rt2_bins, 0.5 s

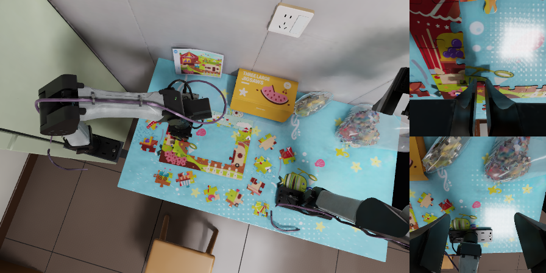R 272 -446 301, 45 -1 -89, -1 -100 0, 86. L 114 79 35, 3 -6 -100, 3 -100 6, 10. Camera -10 -35 832, 18 5 -98, 26 -97 0

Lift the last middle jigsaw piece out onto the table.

0 128 128 128 128 128 128 0 88 169 131 132 131 110 240
